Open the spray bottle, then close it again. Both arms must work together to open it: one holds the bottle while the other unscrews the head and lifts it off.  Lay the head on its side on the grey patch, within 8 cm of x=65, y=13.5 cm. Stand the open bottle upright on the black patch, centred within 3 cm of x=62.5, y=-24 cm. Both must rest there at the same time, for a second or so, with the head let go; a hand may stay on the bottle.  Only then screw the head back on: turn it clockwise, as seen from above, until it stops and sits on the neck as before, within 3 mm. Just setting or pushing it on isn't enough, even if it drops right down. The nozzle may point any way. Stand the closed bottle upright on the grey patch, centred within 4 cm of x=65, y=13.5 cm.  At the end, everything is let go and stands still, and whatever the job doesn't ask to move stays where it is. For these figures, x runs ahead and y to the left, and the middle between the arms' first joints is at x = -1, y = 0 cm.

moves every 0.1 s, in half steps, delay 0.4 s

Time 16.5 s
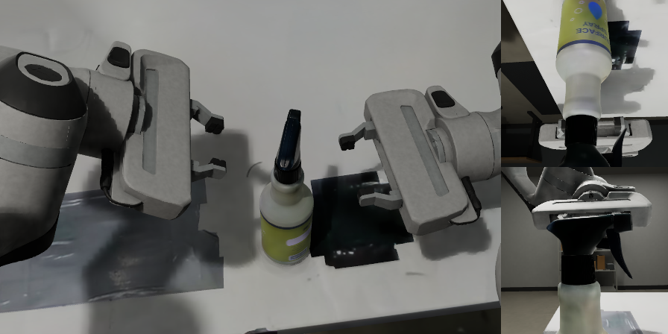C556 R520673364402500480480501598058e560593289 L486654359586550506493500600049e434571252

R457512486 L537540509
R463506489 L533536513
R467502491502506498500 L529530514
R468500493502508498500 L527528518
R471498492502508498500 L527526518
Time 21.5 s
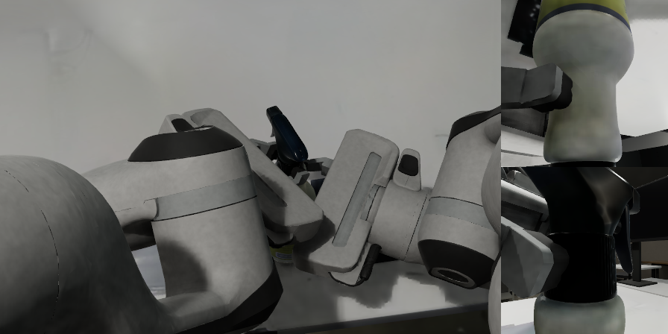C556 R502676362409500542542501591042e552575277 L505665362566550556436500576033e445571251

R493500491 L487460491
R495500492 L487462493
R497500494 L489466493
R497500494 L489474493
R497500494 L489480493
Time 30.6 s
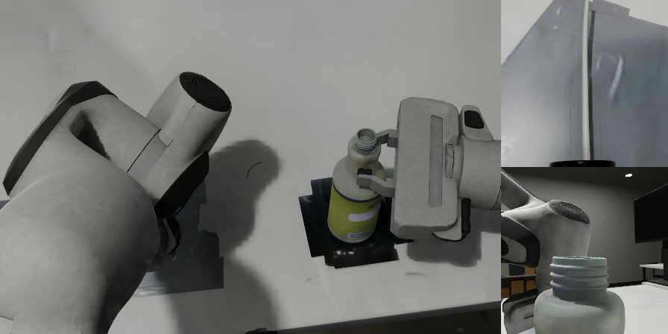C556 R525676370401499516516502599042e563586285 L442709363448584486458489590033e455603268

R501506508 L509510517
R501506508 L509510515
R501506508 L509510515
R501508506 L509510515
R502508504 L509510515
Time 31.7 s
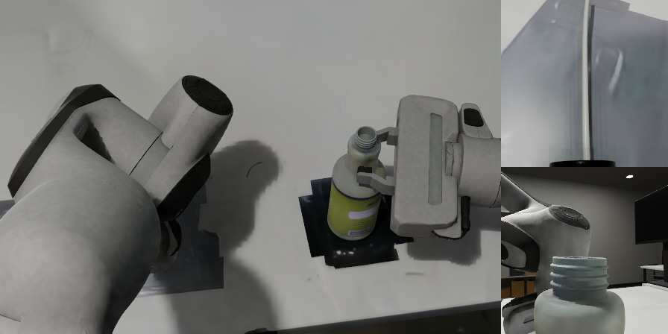C556 R525676371401499516516501599042e563587285 L442711364448584486458488590033e456605269

R502506500
R502506500
R502506500
R502506500
R500504500 L502500500498500500514
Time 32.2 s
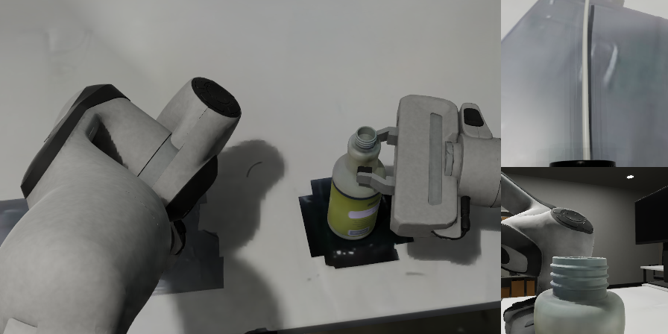C556 R525676371401499516516501599042e563587285 L443711365446583487459487590033e457607269

R500502500 L502498500500500500514
L512484503500500500512
L518474503
L524466504
L524464502
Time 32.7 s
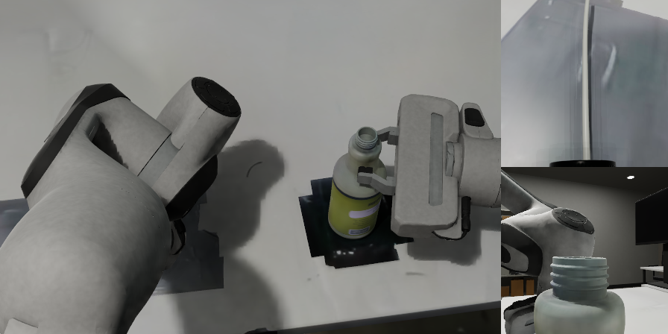C556 R525676371401499516516500599042e563587285 L443711365445583487459488591048e457608269

L520466500
L516468499
L512470497
L510470497
L510468495
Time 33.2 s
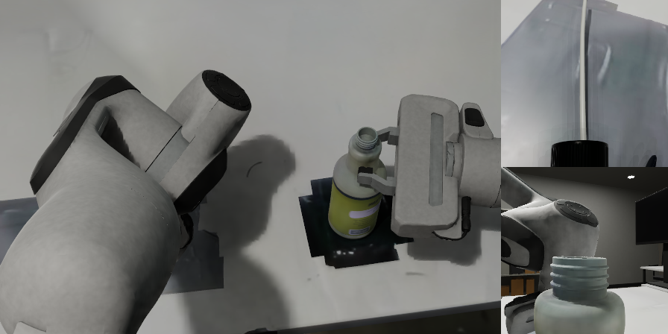C556 R526676371401499516516500599042e563587285 L446708367445582488460487591044e458608269

L511470493
L509474493
L505480492
L503482492
L503484490
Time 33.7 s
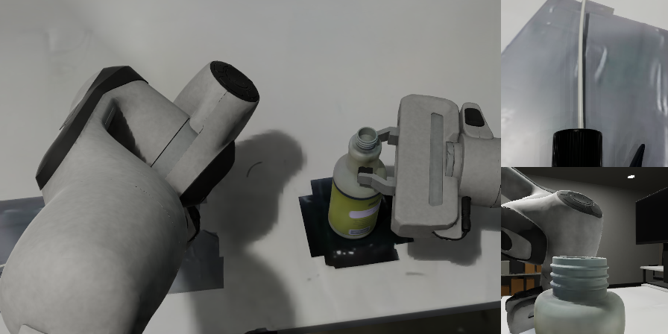C556 R526676371401499516516500599042e563587285 L448705368444582488460486591044e459608269

L503484490
L503484490
L503484490
L503484490
L501486492
L501490492
L499496490
L499500490
L499502490
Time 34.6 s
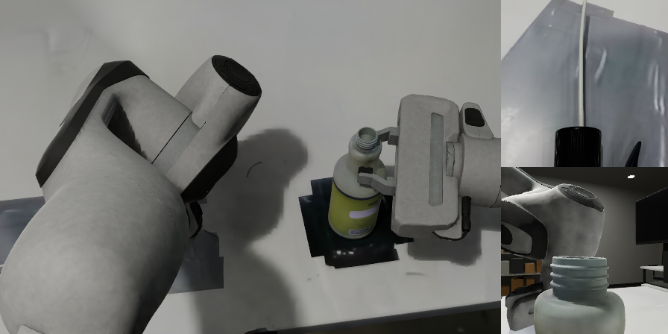C556 R526676371401499516516500599042e563587285 L448703368445583488460487591044e459607268

L499502490
L499502492
L499502492
L499502492
L499502492
L499502492
L499500492
L500500494
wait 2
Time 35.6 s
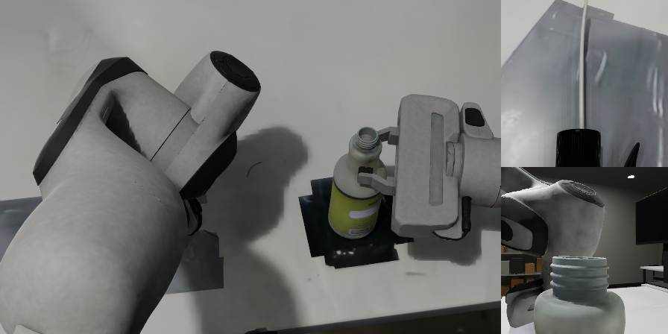C556 R526676371401499516516500599042e563587285 L448703367445583487459487591044e459606268

hold
hold
hold
hold
L492516501502500500506
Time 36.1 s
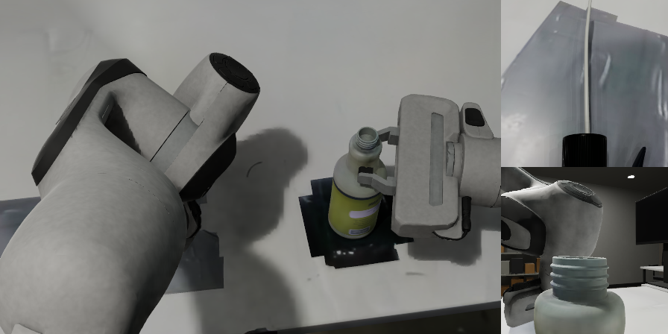C556 R526676371401499516516500599042e563587285 L448702366445583486459488591044e459605268

L484526499500498500506
L478532498
L476534500
L478534504
L481534506502498502500
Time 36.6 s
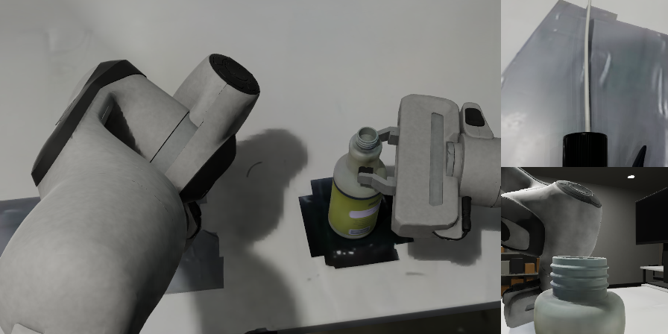C556 R526676371401499516516500599042e563587285 L448703366446583487460488591049e459605268

L483532507
L485532507
L485532507
L485530509
L489524509
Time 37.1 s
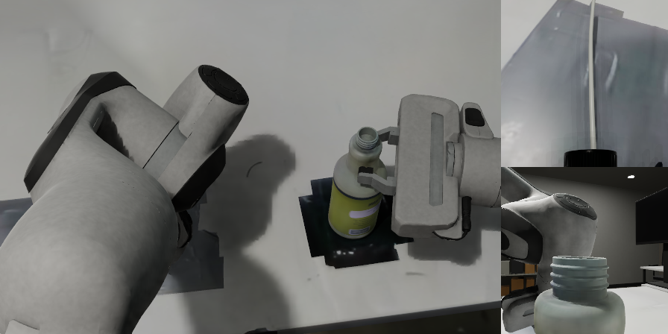C556 R526676371401499516516500599042e563587285 L445707365446583485459489590049e458605268

L491520511
L493516511
L495514512
L495514512
L495514512
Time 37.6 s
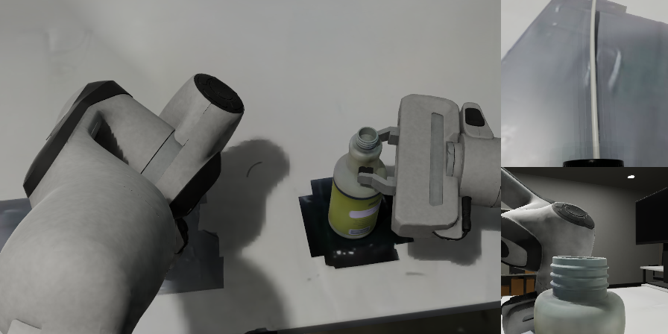C556 R526676371401499516516500599042e563587285 L443710364446583485459489591049e458606269

L495514512
L495514512
L497510512
L499506510
L499502508
L500498506
L500496504
L500496502
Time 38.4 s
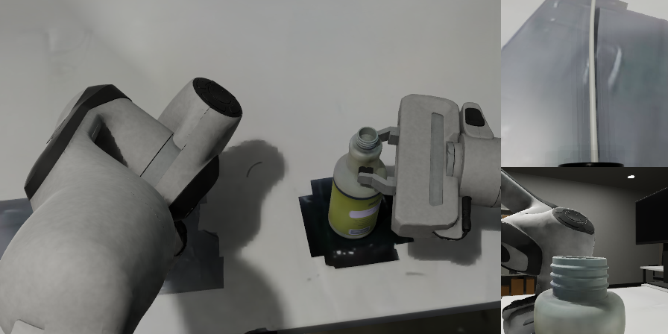C556 R526676371401499516516500599042e563587285 L443712365445583486458488590049e458608269

L500496500
hold
hold
hold
hold
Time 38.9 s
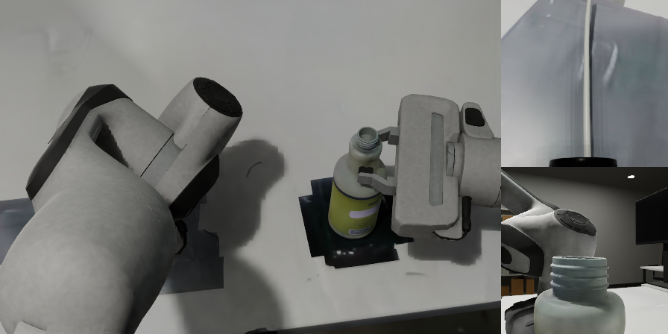C556 R526676371401499516516500599042e563587285 L443712366445583486458487590049e458609269

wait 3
L500496500500500502492
L500498498500500502492
L500498498500500502484
L500498498500500502484
L500498498500500502484
L500498498500500502484
L500498498500500502492
L500498498500500502492
R498488500 L500478498500500502492
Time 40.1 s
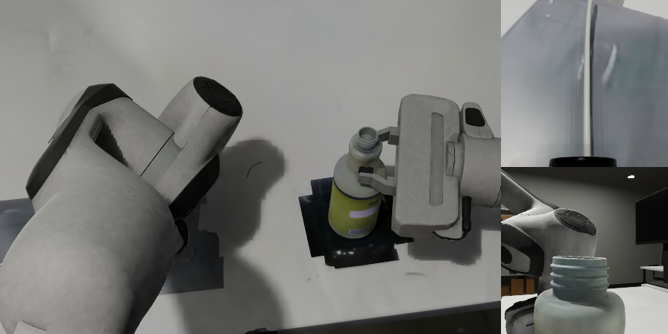C556 R526676371401499516516500599042e563587285 L443712366445583486458487590034e458609269

R498472500 L500458498
R498464500 L500430498507498491490
R498458500 L500404496514496479490
R496454500 L501404490514496475490
R476454496 L498400482517494467490
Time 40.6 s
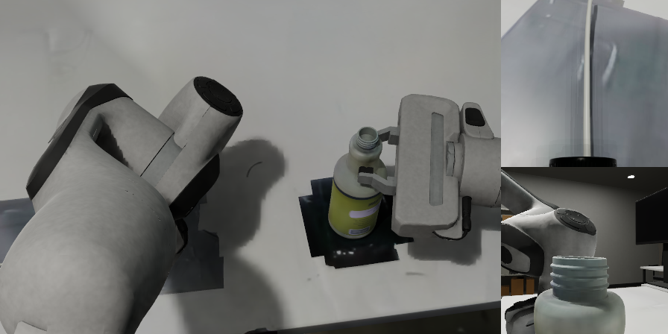C556 R526676371401499516516500599042e563587285 L443711366445582487458487590034e457607269

R454456494 L498402474517494463490
R443460491 L500410470517494463490
R421462489 L503406466517496461490
R407460486 L507404464517498459490
R401460486496506504490 L507402464517500459490
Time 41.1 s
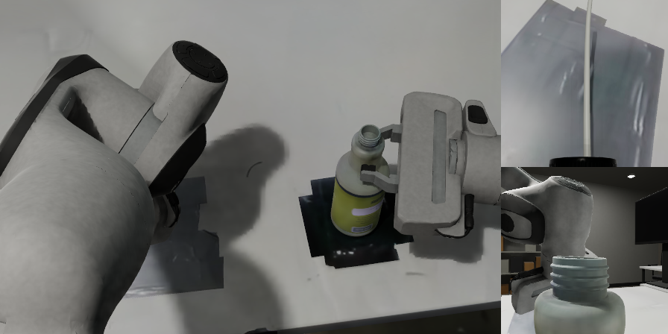C556 R525675372401500516516499599042e562587285 L442695370453588495454481587033e455596265

R399460482496506504490 L507398464517500459490
R399458482498506504490 L505396464519500461490
R401458480498506504490 L505396464519500461490
R403458480500506504490 L503396464519500461490
R403460480500506504490 L503396466519500463490
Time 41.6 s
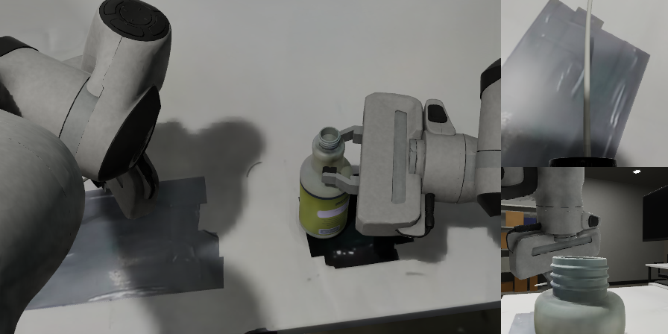C556 R510676371401501514514500599042e557586285 L441678370471596505447480582033e449581258

R405460480500506502490 L501398466521500464490
R403462480498506502490 L501398468521500464490
R401460480498506504490 L501398468523500464490
R403462480498506504490 L501400468523500466490
R401462480498506504490 L499402468523498466490
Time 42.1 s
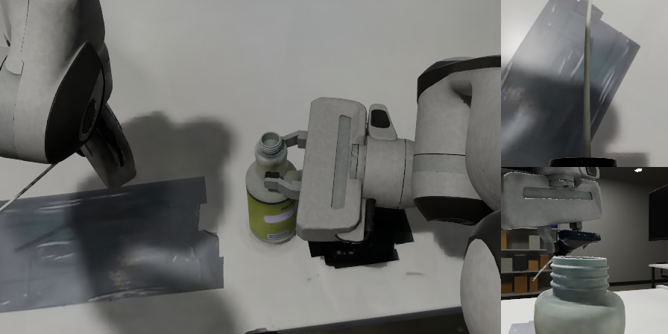C556 R493676369401501514514499599042e550585284 L441659369490598516440481578033e442569249

R401462482498506504490 L499404468523498466490
R405462484498506504490 L499408468523498468490
R403464486 L496412470525500470490
R401464490 L496414470525498470490
R404466492 L496420470525498470490
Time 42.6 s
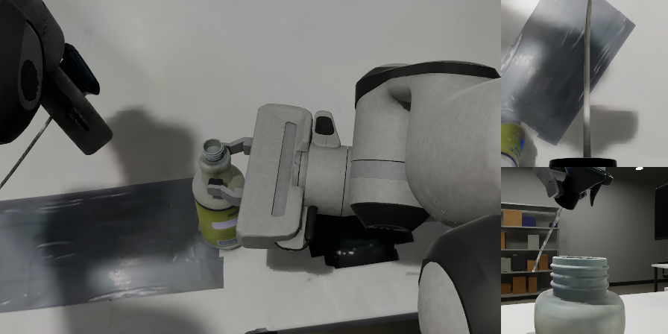C556 R475676366401501514514500599042e544585283 L440641368509595529434484573033e437561240

R400468494 L495424469525498470490
R398472496 L495426469525498470490
R400474498 L492432471524498472490
R398476498 L492434471524496472490
R396476497 L492438471527496470490
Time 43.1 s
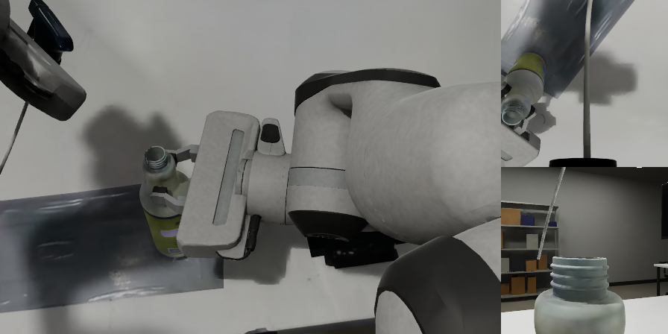C556 R458675363401502515515500599042e537585281 L439625368526587542429488569033e434556231

R406476500500504504490 L492448473524496474490
R418474501500504504490 L492452471527494470490
R428474502500504506490 L490454473529492466490
R449472506498504506490 L488472471531492466490
R467472507498506506490 L483490468529492468490
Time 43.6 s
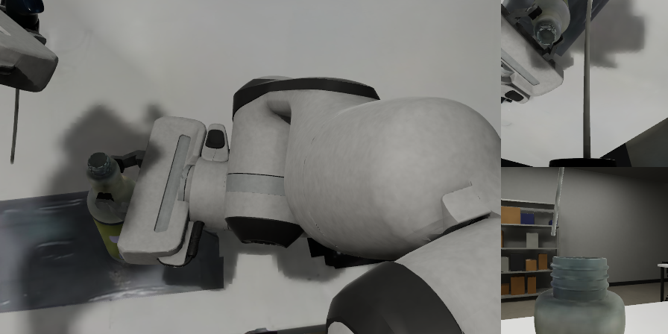C556 R441675361401502515515499599042e531588281 L438613367542573554425494566033e432553226

R481472508498506506490 L485532469520494480490
R487472507498506506490 L488564471513496491490
R488470505498504506490 L492588473506498497490
R488470505498504506490 L496572480
R488470505498504506490 L495578486
